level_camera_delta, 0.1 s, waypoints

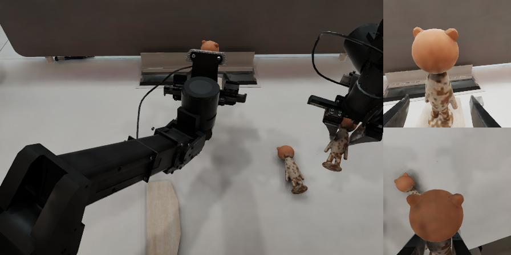R 300 457 373, 3 100 7, 89 1 -45, 29. L 38 424 533, 15 10 98, 99 1 -16, 65. Camera 603, 0 75 66, 100 0 0

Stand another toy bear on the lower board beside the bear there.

R461425521536500482471 L489486446502500498501
